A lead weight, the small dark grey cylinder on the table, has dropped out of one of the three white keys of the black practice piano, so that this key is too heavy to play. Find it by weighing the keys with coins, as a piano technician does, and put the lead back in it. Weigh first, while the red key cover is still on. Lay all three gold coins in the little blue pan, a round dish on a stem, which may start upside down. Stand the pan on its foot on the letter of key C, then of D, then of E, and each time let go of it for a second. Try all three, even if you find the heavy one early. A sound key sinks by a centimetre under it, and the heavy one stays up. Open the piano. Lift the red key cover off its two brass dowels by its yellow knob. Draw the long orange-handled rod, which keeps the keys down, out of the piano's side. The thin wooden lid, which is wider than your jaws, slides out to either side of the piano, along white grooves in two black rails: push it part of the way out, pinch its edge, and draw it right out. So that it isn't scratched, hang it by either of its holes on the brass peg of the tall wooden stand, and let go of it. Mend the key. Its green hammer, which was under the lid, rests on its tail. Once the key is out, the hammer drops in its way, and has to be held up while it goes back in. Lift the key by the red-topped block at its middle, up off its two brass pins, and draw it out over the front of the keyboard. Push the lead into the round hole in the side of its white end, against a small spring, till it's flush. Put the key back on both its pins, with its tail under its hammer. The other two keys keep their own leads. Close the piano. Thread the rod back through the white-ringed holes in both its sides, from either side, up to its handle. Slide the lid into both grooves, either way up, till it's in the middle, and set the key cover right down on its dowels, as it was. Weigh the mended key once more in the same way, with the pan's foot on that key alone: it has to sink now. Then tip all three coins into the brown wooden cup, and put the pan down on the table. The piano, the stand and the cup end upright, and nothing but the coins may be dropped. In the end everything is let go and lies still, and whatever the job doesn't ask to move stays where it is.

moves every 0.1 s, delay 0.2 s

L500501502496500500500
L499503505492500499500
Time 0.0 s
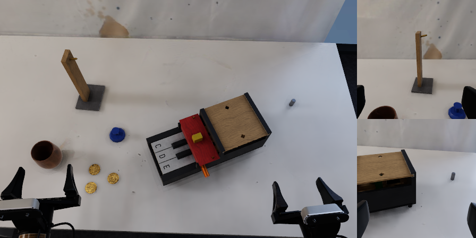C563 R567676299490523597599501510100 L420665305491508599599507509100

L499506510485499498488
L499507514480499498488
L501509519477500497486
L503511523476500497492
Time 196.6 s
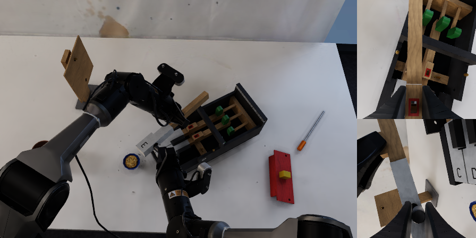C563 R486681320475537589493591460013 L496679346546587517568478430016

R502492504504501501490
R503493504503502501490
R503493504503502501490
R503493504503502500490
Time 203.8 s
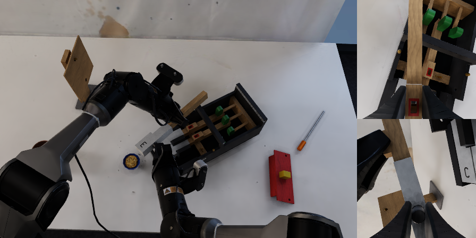C563 R483680323477535591492592463013 L495679346546587517568478430016

R497501503
R498500502
R498500501
R498500501
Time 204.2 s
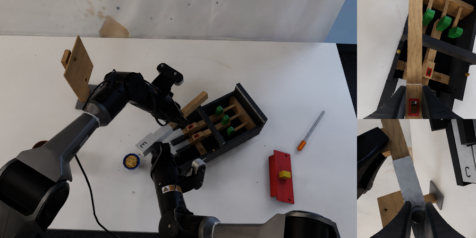C563 R483681324477535591492592462013 L496679346546587517568478430016

R498500501
R498500501
R498500501
R498500501
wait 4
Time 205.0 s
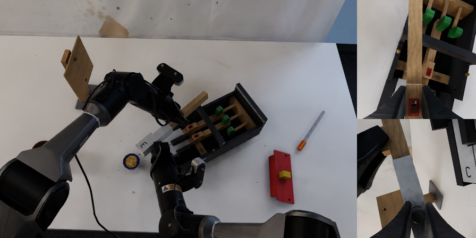C563 R482681324476535591493592462013 L496679346546587517568478430016

R500500500499499500514
R500500500499499500510
R500500500500500500506
R502498501
R503498501
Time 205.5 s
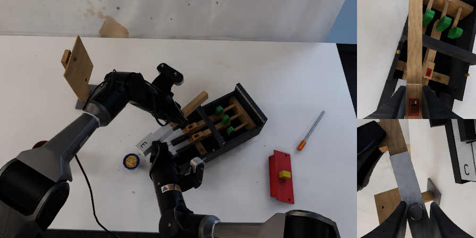C563 R481681324475536590494592461023 L496679346546587517568478430016

R504498501
R504498501
R504498501
R508497497
R511496494
R512497495
R513496494
R514496494
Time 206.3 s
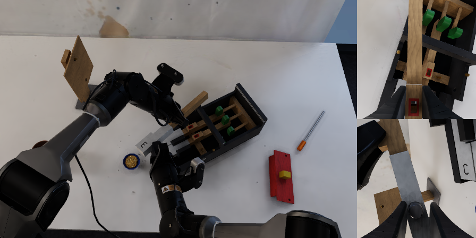C563 R482681323475536590494592461022 L496679346546587517568478430016

R514496493
R514496494
R515498497
R516500499
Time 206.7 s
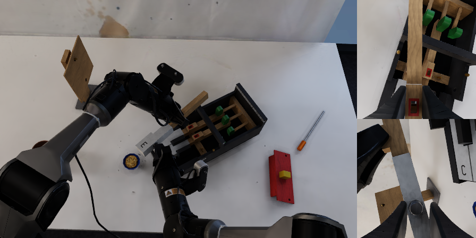C563 R484680321474536590495592462022 L496679346546587517568478430016

R514500500
R511499501
R508497501
R507497501
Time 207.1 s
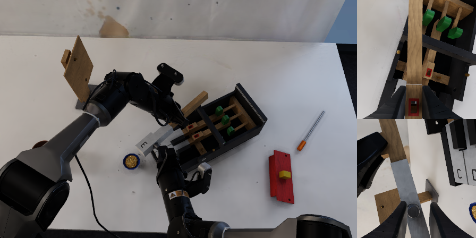C563 R486681320475536590495592461022 L496679346546587517568478430016

R507497501
R507496501500502501492
R507496500500502501492
R507497500501502501488
R507498500501501501490
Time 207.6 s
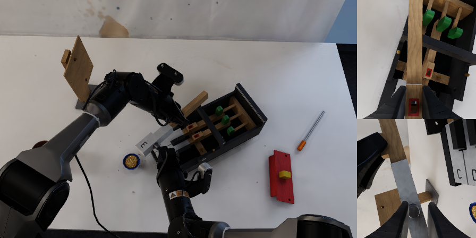C563 R486681320475536590494592461017 L496679346546587517568478430016

R507498501500502501493
R507498501
R506498500
R507498500
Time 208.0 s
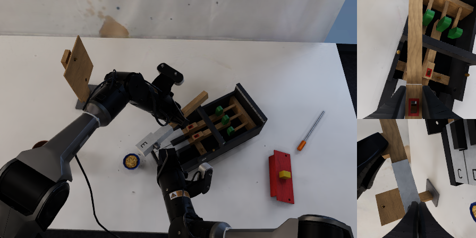C563 R486681320474536590494592461000 L496679346546587517568478430016

R507498500
R506498500
R506498500
R506498500
R507498501
R506498501
R506499500
R506500500
R506500500
R506500501
R506500501
R505500501
R505499501
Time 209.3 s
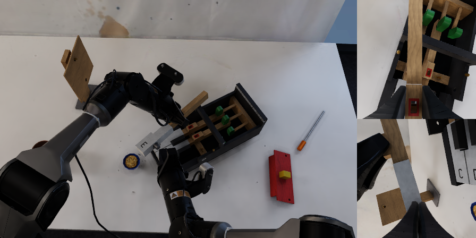C563 R486680320474536590494592461000 L496679346546587517568478430016

R505499500
R505500501
R505500501
R504500501
R504500501
R504499501
R504499501
R504500501
R504499501
R502500502
R501500504
R499500506
R497500508
R496501509
R495503509
R494505509
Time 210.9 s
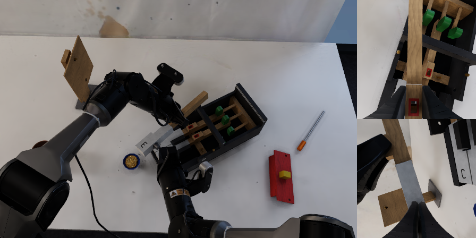C563 R486679321475535590492592462000 L496679346546587517568478430016

R493505509
R494504506
R493504506
R493504507
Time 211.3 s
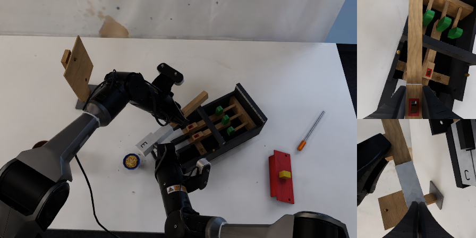C563 R485680323476535590491592462000 L496679346546587517568478430016

R494504506
R494504506
R494504506
R495504505
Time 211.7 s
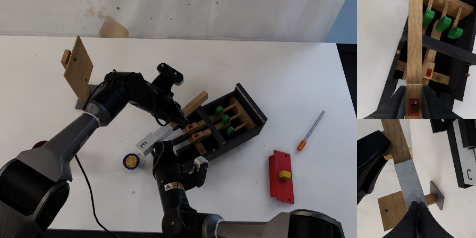C563 R484680325476535590491592462000 L496679346546587517568478430016

R496503503
R497503502
R497503502
R497503502
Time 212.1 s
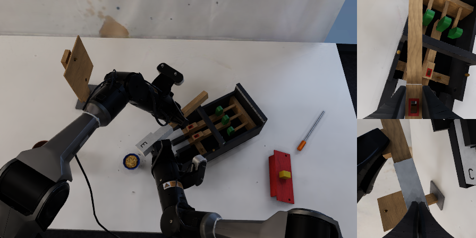C563 R483681326476535590492592462000 L496679346546587518568478430016

R497503502
R498503502
R498503502
R498503502
R498503501
R498503501
R498503502
R498503502
R505501494
R511500488
R512499488
R513496488501497497500
R514494490501495495500
R514494491501494494500
R508495494501490490500
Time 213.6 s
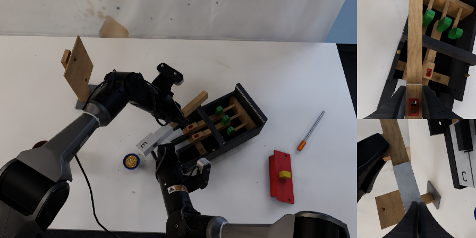C563 R486681323475536590495592461000 L496679346546587517569478431016

R503496498500487487500
R501496501500485484500
R502496504501484484500
R502496504501484483500
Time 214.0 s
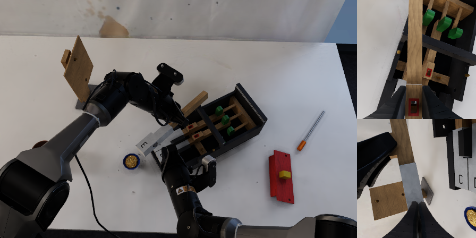C563 R488679321469539587509592462000 L496679346546587517569478431016

R502497503501484484500
R502497502500486486500
R503498502500489488500
R502498501499493493500
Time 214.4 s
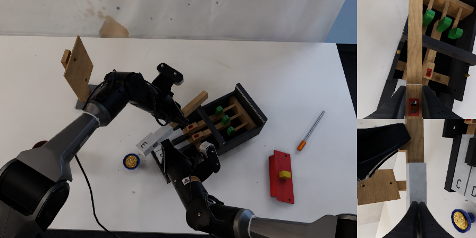C563 R488677323462545581532588466000 L496679346546587517569478431016

R501497500499497497500
R500496500
R500496500
R500496500
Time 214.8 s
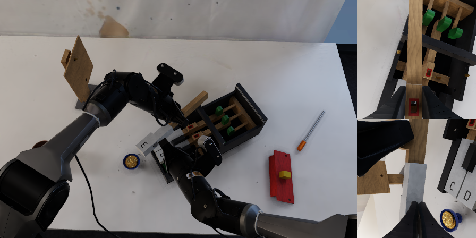C563 R489678323460549577543585468000 L496679346546587517569478431016

R500496501
R500496501
R500496500
R500496500
R500496500
R500496500
R500496500
R500496500
R500497500
R500497500
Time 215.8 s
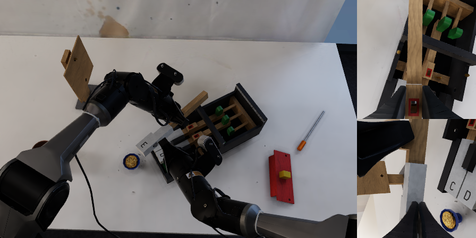C563 R489678323460550577542585468000 L496679346546587517569478431016

R500497500
R505499503502496498506
R510500505503491495506
R516504508505486490508
R520507509505483486506
R522509508506481484506
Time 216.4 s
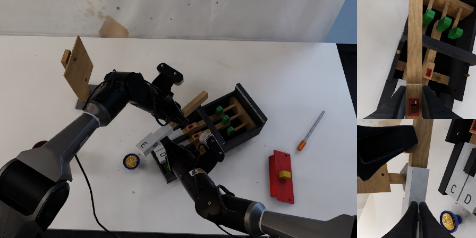C563 R490677324458549576546584471002 L496679346546587517569478431016

R523509507506480482505
R524509507505481481506
R525508508505481481500
R526507510504482480505
